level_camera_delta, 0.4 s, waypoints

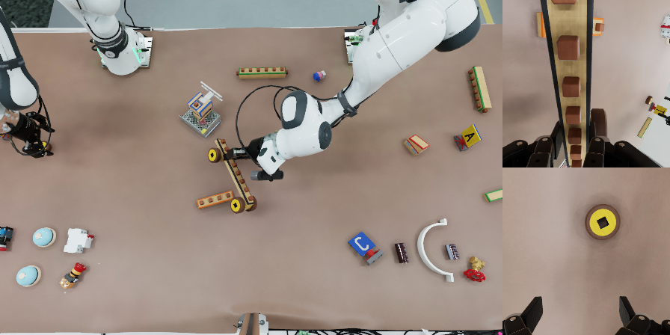R -723 949 452, 11 99 4, -16 -2 99, 86. L -88 922 383, -76 64 10, -64 -72 -27, 31. Camera 1038, -2 94 35, 100 2 0

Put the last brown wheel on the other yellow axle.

R440519514500533510499 L500500500500500500469
